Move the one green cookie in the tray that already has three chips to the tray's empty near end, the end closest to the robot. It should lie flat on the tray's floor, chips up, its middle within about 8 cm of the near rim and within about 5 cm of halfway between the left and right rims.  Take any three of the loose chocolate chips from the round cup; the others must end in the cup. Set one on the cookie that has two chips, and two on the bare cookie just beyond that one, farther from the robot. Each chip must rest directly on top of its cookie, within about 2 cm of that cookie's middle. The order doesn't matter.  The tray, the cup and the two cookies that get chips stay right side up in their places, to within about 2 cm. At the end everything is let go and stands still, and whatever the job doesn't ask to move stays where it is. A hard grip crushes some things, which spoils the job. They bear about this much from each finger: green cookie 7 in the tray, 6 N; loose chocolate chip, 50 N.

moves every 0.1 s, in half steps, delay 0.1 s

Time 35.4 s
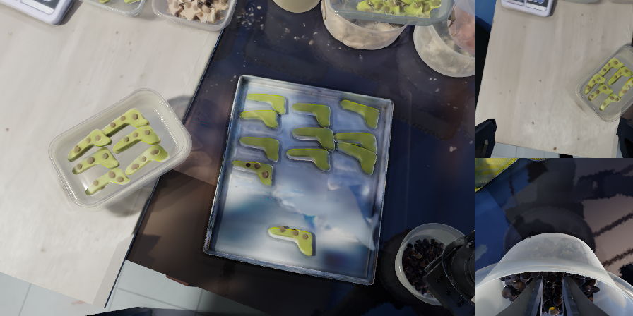C575 R574687251499600500423499437014 L415614297508588547598501481090

R498514500
R500508500
R500506500
R498506500
R498506500
R498506500
R500506500
R500506500
R500506500500500500492
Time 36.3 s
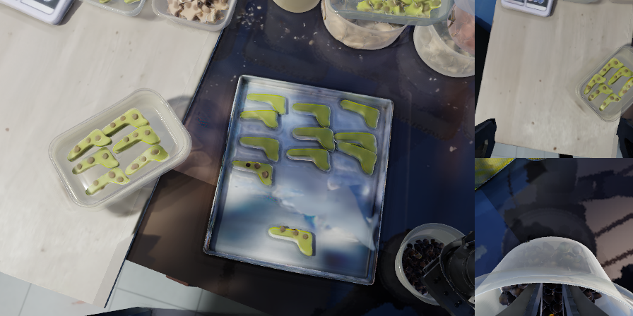C575 R574688251499600500423499437014 L415614297508588547598501481090

R498506500500500500492
R496506499
R495506497
R495506497
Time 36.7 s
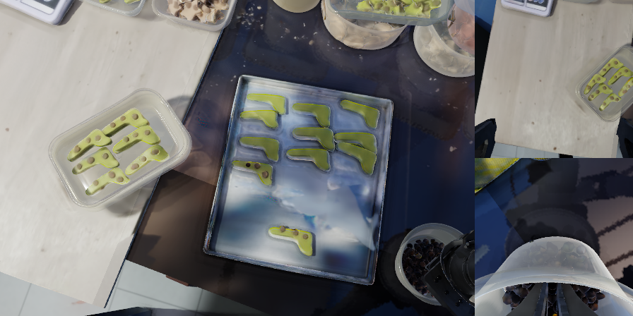C575 R574688251500600500423500437006 L415614297508588547598501481090

R495506497
R495502497
R495498497
R495476497
R495454497
R481416509498492500500
R471380523502482500500
R454396542504480497500
R433432546500480500500
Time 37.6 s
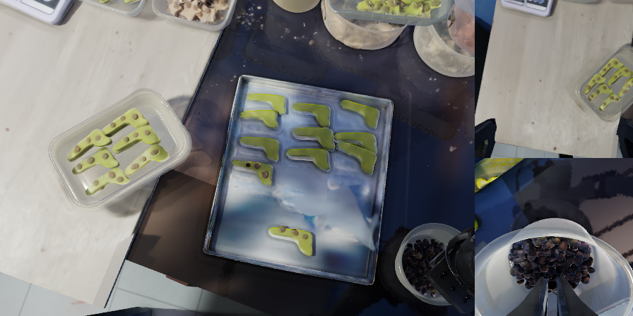C575 R572677255502600502427502432006 L415614297508588547598501481090

R417472540495482505500
R439484526495490505500
R449488535498494502500
R444488544500492502500
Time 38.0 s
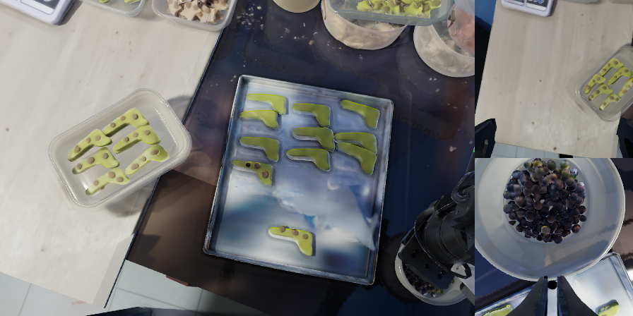C575 R562675261500600499434500425006 L415614297508588547598501481090

R432490556500488502500
R447488545500492502500
R449488545500494502500
R443488548500492502500
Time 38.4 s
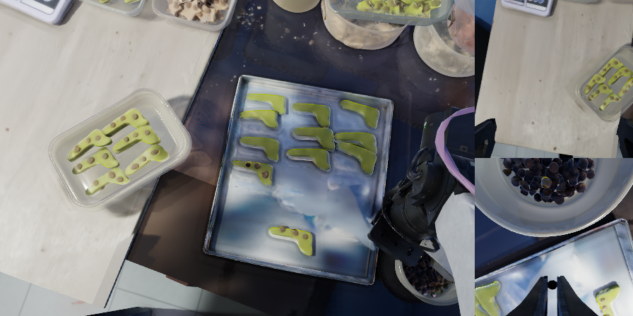C575 R553676268500600499440499420006 L415614297508588547598501481090

R430488556500488502500
R444488544500492502500
R446488539500490502500
R442490542500486502500
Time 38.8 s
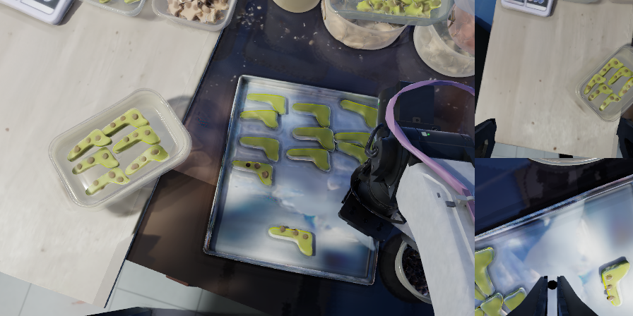C575 R544676276501600499446500416006 L415614297508588547598501481090

R432490554500480502500
R442490542500482502500
R446490539498484502500
R442488540498484502500
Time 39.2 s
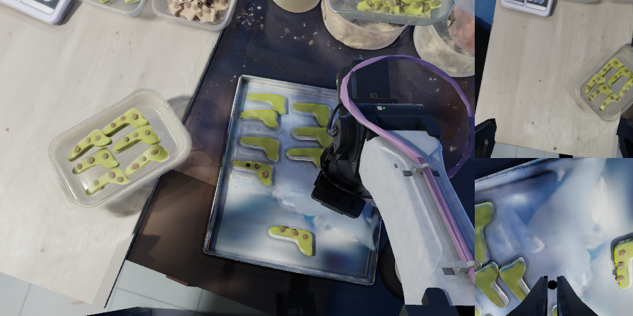C575 R535677283501600500456500410006 L415614297508588547598501481090

R432490552498482502500
R441490538498484502500
R441490536496486503500
R441490536496486501500
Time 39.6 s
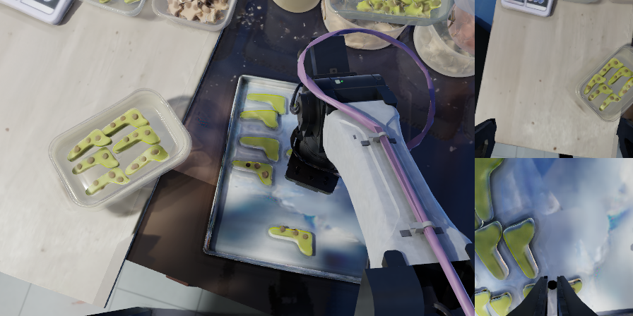C575 R526678291501600501465501406006 L415614297508588547598501481090

R429490548496484503500
R440492530496486501500
R445498525496488501500
R453504522494492501500
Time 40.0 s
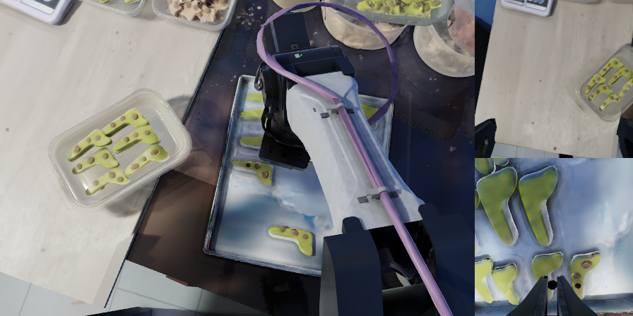C575 R516678298501600501473501404006 L415614297508588547598501481090

R454506530496492501500
R453506524496492501500
R460502515496492501500
R473502509
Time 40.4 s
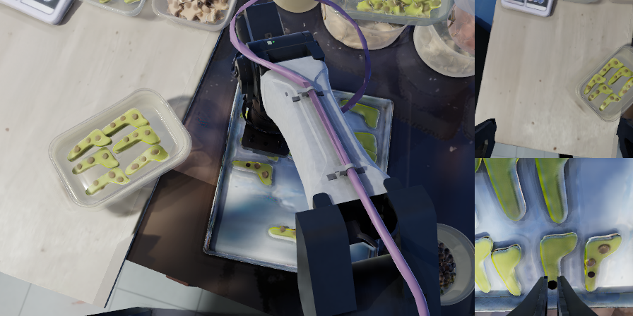C575 R510682304501600500477501403006 L415614297508588547598501481090

R482506503
R488508500
R488510500
R486510502
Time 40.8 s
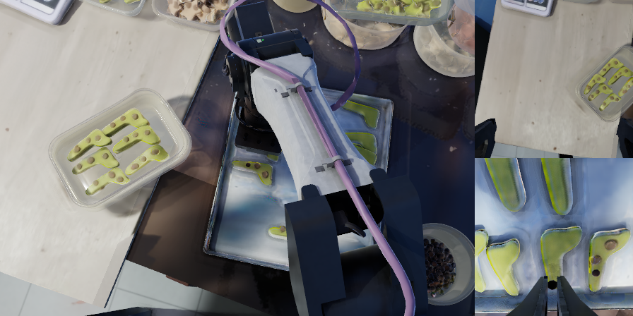C575 R509684304501600499478499402006 L415614297508588547598501481090

R487506504
R486508502
R488510500
R488508500
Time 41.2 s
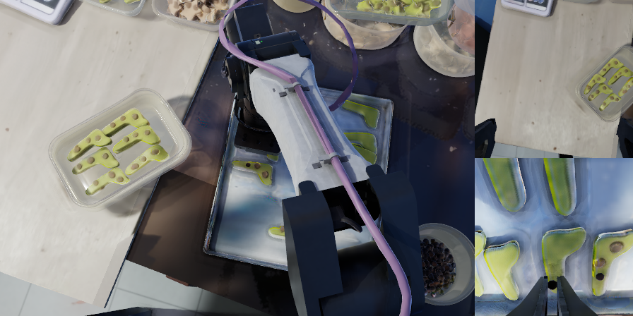C575 R509685305501600500478500402006 L415614297508588547598501481090

R489506498
R489504496
R489502496
R489500496
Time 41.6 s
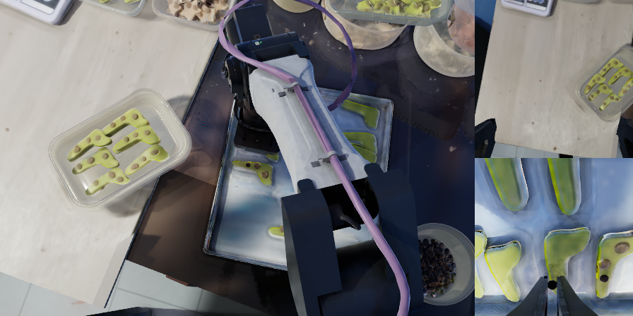C575 R509686305501600500478500402006 L415614297508588547598501481090

R489500496
R491500495
R495498497
R498496498
hold
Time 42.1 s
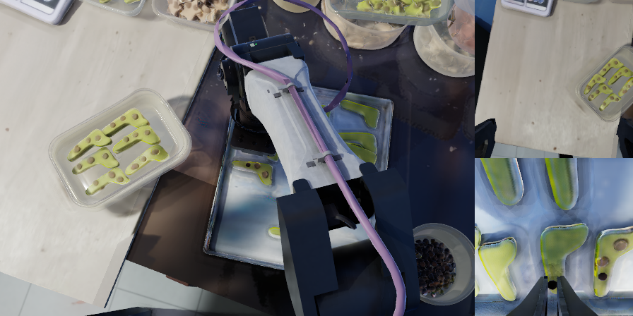C575 R508686305501600500478500402006 L415614297508588547598501481090

hold
hold
hold
hold
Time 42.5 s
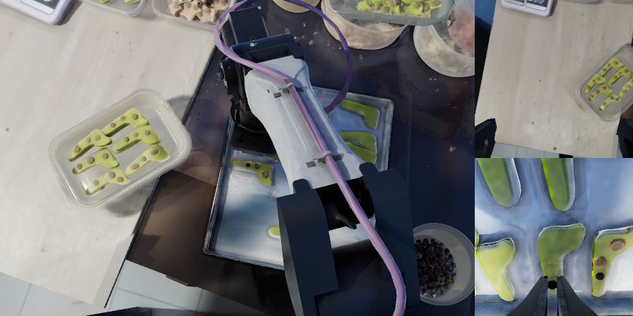C575 R508686304501600499478499402006 L415614297508588547598501481090

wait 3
R502506500
R502512500
R502518500
R502520500
R502524500
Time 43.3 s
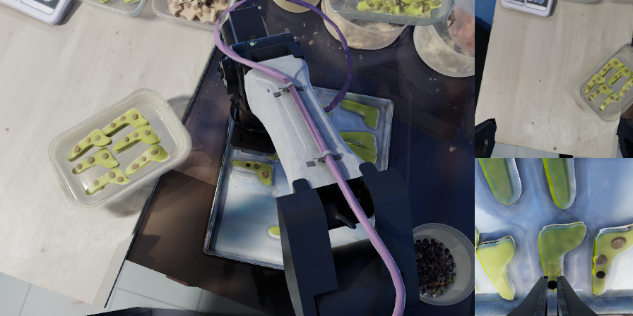C575 R508687304500600499478499402006 L415614297508588547598501481090

R502526500
R504522497
R504518497
R502514498
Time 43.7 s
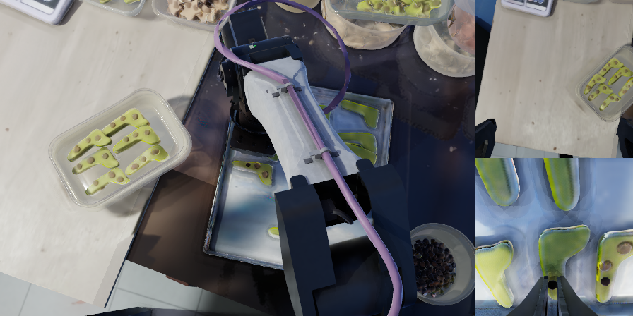C575 R508688304500600499478499402006 L415614297508588547598501481090

R502512500
R502512498
R504512497
R504510497
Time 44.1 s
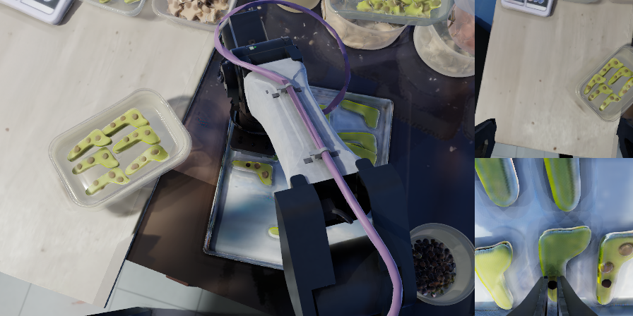C575 R508689304500600499478499402006 L415614297508588547598501481090

R502504500
hold
hold
hold
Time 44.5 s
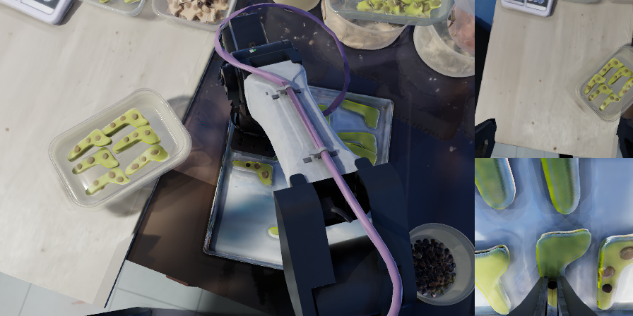C575 R508690304500600499478499402006 L415614297508588547598501481090

hold
R500500498500498500508
R500500500500498500508
R500500500500500500505
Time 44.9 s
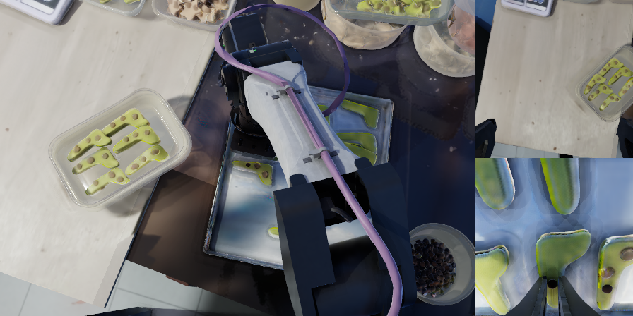C575 R508690304500600499478499402013 L415614297508588547598501481090

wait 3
R500478502
R500458502
R513422492500502500500
R524390484502506502500
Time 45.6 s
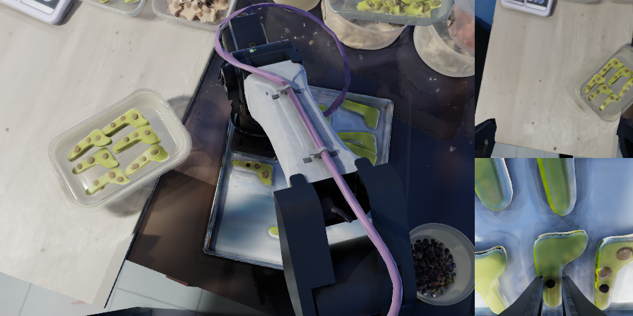C575 R508689304501600498478498402013 L415614297508588547598501481090

R545396464502510502500
R563410455506514501500
R574440445504516501500
R575466441500518500500
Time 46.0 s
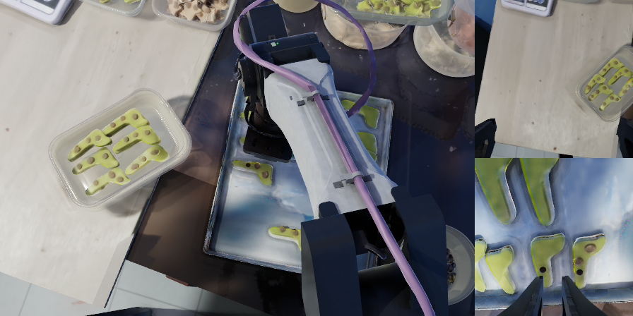C575 R516678297500600498472498404013 L415614297508588547598501481090

R571474450504518499500
R566472459508518501500
R567468463510516500500
R567466465512516500500
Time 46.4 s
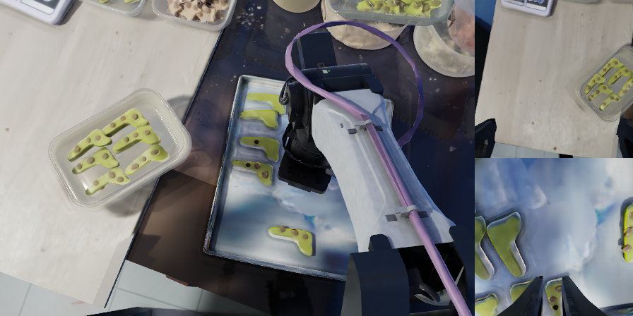C575 R527677287500600494462495408013 L415614297508588547598501481090

R567470463512514500500
R568472458510512500500
R568474458510512500500
R566476461510510498500
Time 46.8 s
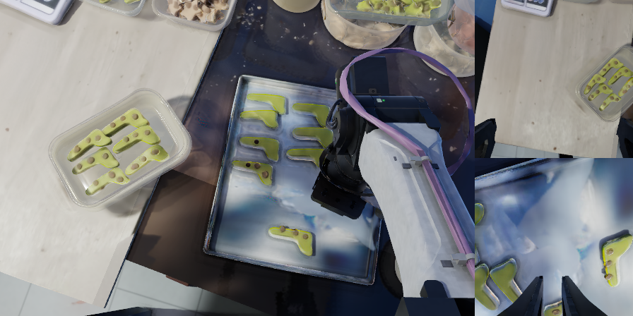C575 R538676278500600495454495411013 L415614297508588547598501481090

R566476459510510498500
R568476458510510498500
R568476458510510498500
R570478456508508499500
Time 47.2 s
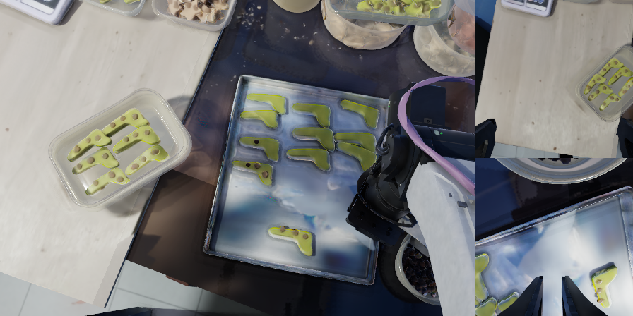C575 R549675270499600496446496416013 L415614297508588547598501481090

R569480454508508499500
R565480455508508497500
R562488457508506497500
R555494463508504497500
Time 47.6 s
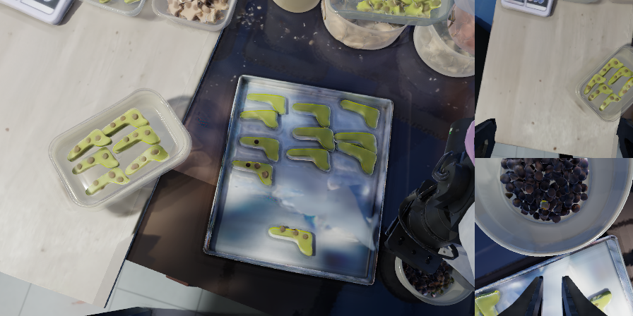C575 R560674262498600497440496420013 L415614297508588547598501481090

R550498469508504497500
R543498477508502497500
R532492487508500497500
R521496494507502495500
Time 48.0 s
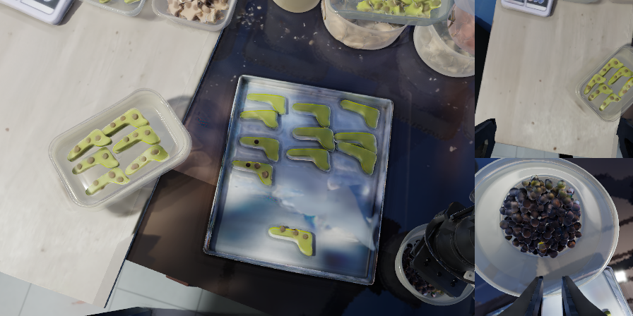C575 R567676256498600496437496423013 L415614297508588547598501481090

R512502500507504495500
R510506500507506495500
R511506502507508495500
R513506504507510495500
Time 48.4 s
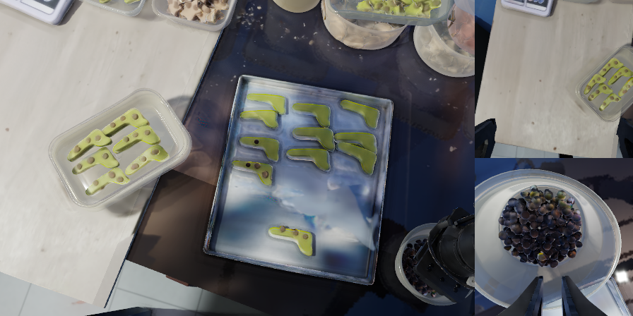C575 R567678255498600497436496423013 L415614297508588547598501481090

R513504504506508497500
R511504502506508497500
R509508503504506497500
R504506501
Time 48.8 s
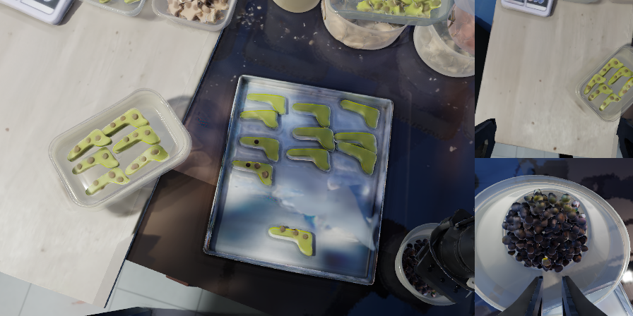C575 R568679256499600499435498424013 L415614297508588547598501481090

R504504501
R504500501
hold
hold
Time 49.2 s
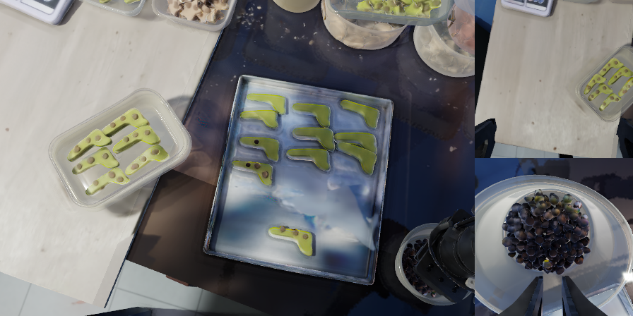C575 R568680256499600499434499424013 L415614297508588547598501481090

hold
hold
hold
hold
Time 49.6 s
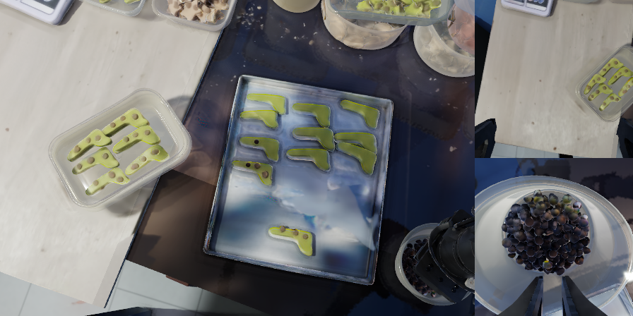C575 R568680256499600499433499425013 L415614297508588547598501481090

hold
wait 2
R502512498
R504524497
R504532497
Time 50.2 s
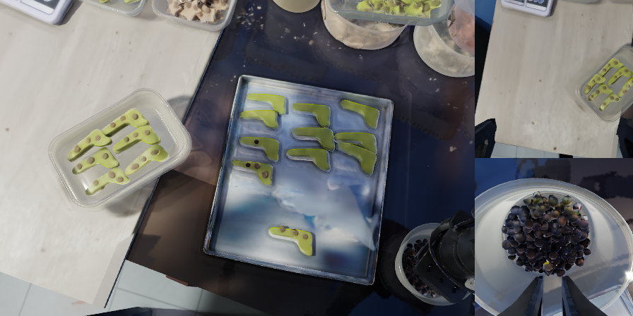C575 R568681255499600499433499426013 L415614297508588547598501481090

R504532501
R504528501
R504524501
R505518503
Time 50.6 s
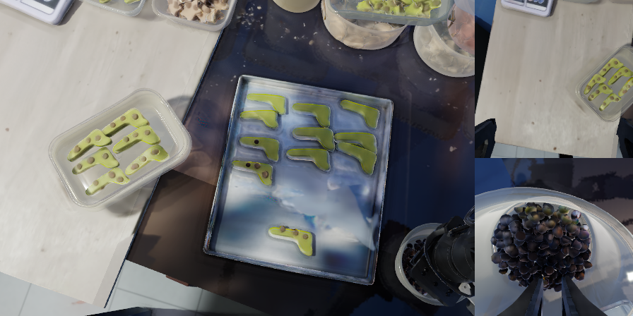C575 R569685255499600500432499427013 L415614297508588547598501481090

R503520504
R502522502
R500522500
R500516500
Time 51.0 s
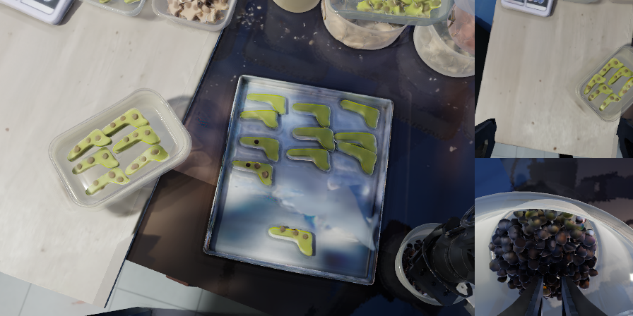C575 R569688255500600500432500427013 L415614297508588547598501481090

R500510502
R502506502
R500506502
R500506502
R500506502
R500506502
R500506502
R500506500500498500492
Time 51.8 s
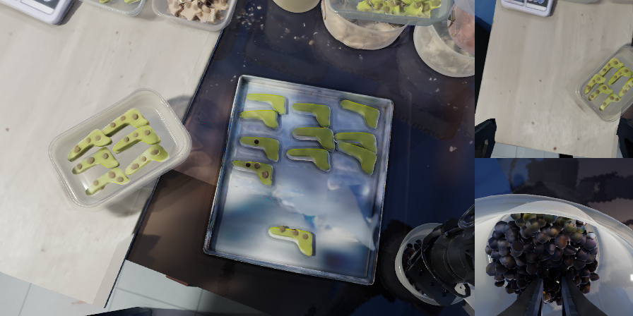C575 R569688255500600500432500427013 L415614297508588547598501481090

R500506502500498500492
R500506498
R500506498
R500506498
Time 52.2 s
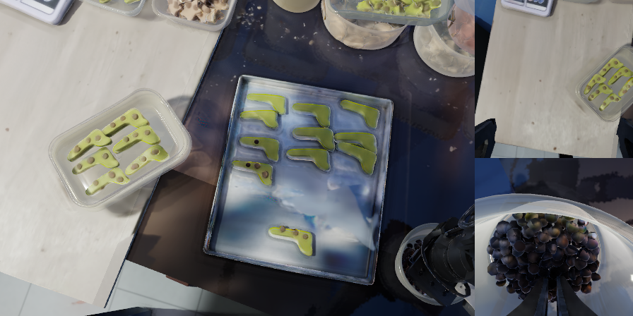C575 R569688255500600500432500426006 L415614297508588547598501481090

R500506498
R500502498498498500506
R500498498
R500476498
R500454498
R486416511498490500500
R474380525500482500500
R452398540502480500500
R430434542500478500500
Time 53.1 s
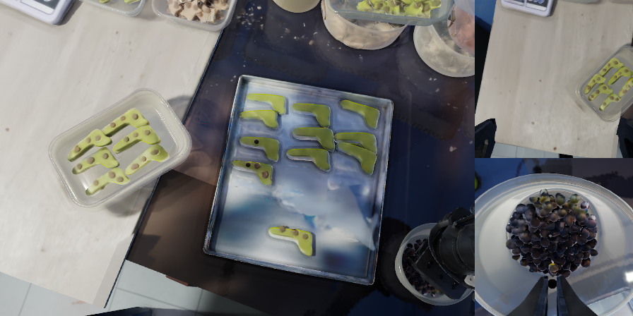C575 R568676261501600503437503422006 L415614297508588547598501481090

R416474534492482503500
R437486523492492503500
R445488533496494501500
R444490542498494500500
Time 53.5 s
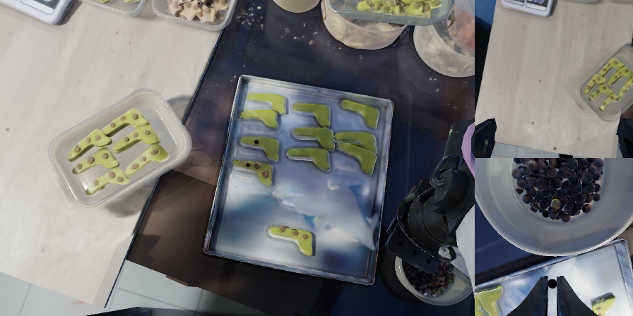C575 R557675266500600500446500416006 L415614297508588547598501481090

R432490552498492500500
R446488541
R446488539500496500500
R444490542500494500500
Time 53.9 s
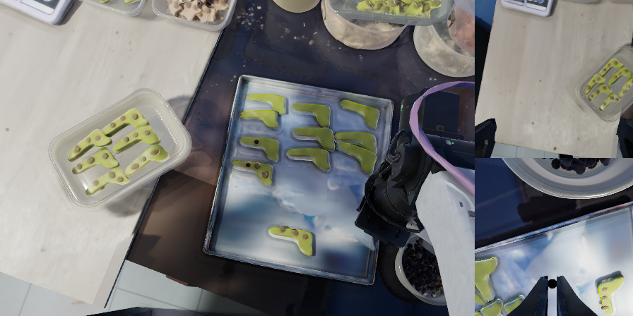C575 R548676274500600500451500413006 L415614297508588547598501481090

R434490552498490500500
R444490540498492500500
R443490538498494500500
R441490538498494500500
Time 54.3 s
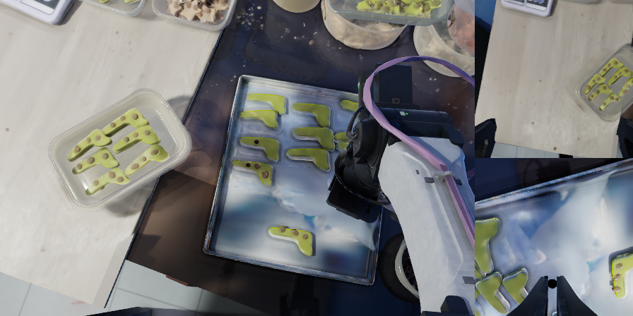C575 R539677281500600500457500410006 L415614297508588547598501481090

R431490550498490500500
R441490538498492500500
R443490534496492501500
R441490534496492499500
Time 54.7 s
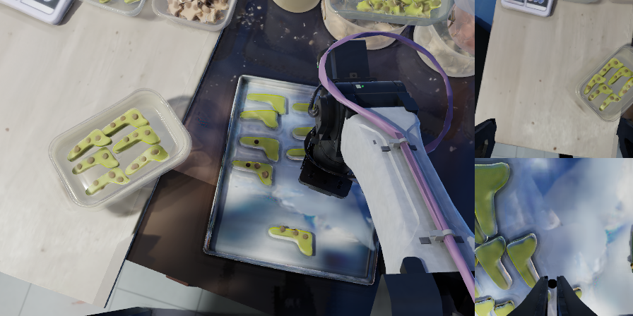C575 R530677290500600501464501407006 L415614297508588547598501481090

R433492546496490499500
R440492532496492499500
R446500527496492499500
R455504522496494499500
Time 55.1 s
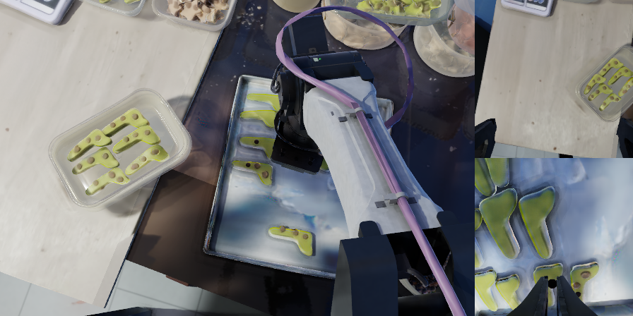C575 R520678298500600501470501405006 L415614297508588547598501481090

R454506526496492499500
R453506522496492499500
R460500517496494499500
R475502506496492499500
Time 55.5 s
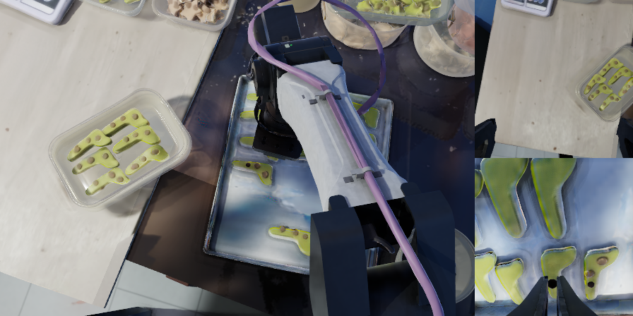C575 R514682303500600501474501403006 L415614297508588547598501481090

R484506501496492499500
R489508496496490499500
R487510496498488498500
R488508500500488500500
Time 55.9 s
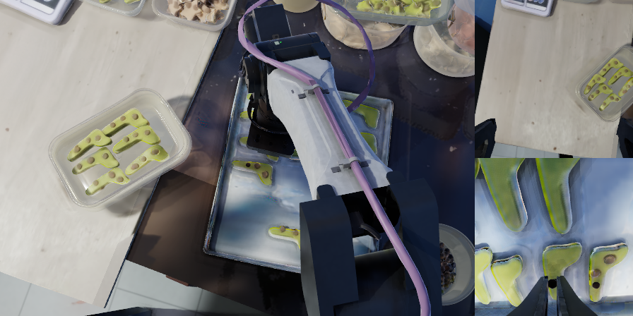C575 R513684303500600499477499403006 L415614297508588547598501481090

R486504500500490500500
R489508498498492500500
R489512494498494498500
R489510494498494498500
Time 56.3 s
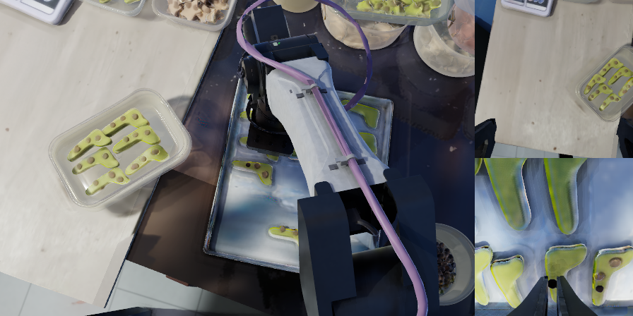C575 R513685304500600500479500402006 L415614297508588547598501481090

R489504494
R491502493
R491500493
R493500493
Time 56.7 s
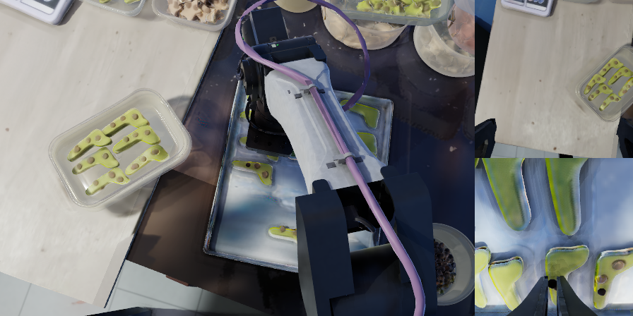C575 R513686304500600500480500402006 L415614297508588547598501481090

R492500491
R493500493
R497500492
R501500494
R503500495
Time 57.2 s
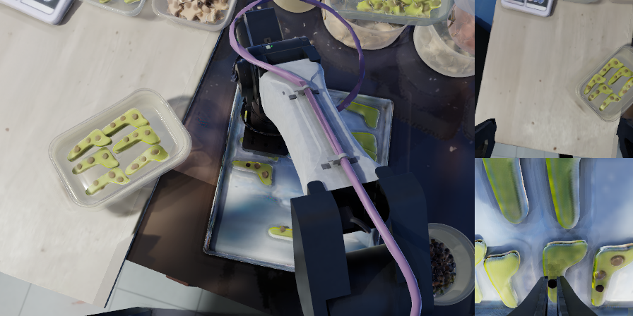C575 R511686304500600500481500402006 L415614297508588547598501481090

R503500495
R501498496
hold
hold
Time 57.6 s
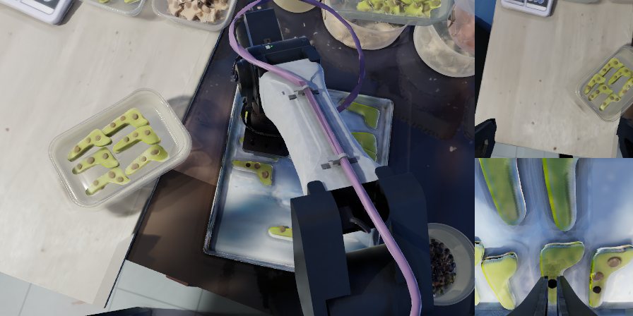C575 R512686303500600499481499402006 L415614297508588547598501481090

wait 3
R500506502
R500512502
R502518502
R502518502
R501520504
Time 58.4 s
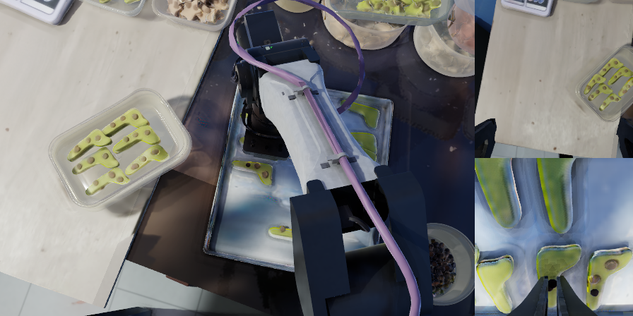C575 R512687302501600498481498402006 L415614297508588547598501481090

R499518506
R499516508
R499512508
R499508508
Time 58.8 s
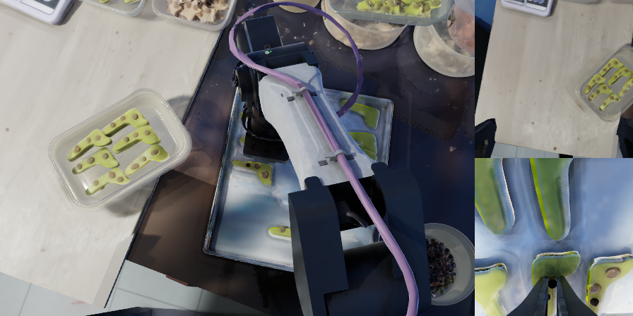C575 R512689302501600498481498402006 L415614297508588547598501481090

R499504508
R499504506
R501504506
R501504504
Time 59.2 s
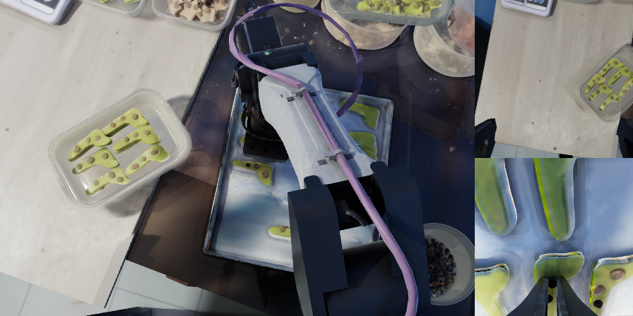C575 R512690303501600499481499402006 L415614297508588547598501481090

hold
hold
hold
hold
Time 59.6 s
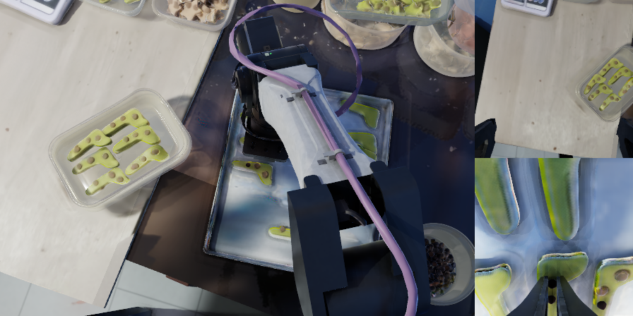C575 R512690303500600499481500402006 L415614297508588547598501481090

hold
R502500500500500500514
R500500500500500500508
R500500500
hold
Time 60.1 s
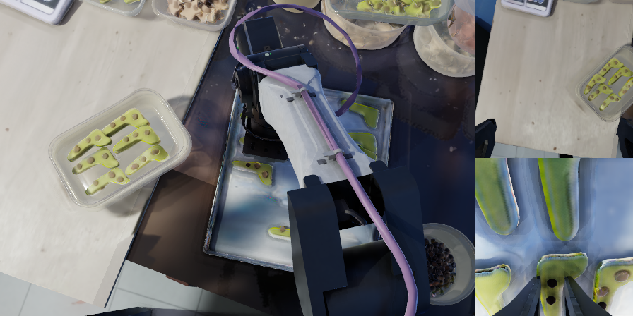C575 R512690303500600499481499402015 L415614297508588547598501481090

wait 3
R500478500
R500458500
R503422493500500500540
R503386493502500502540
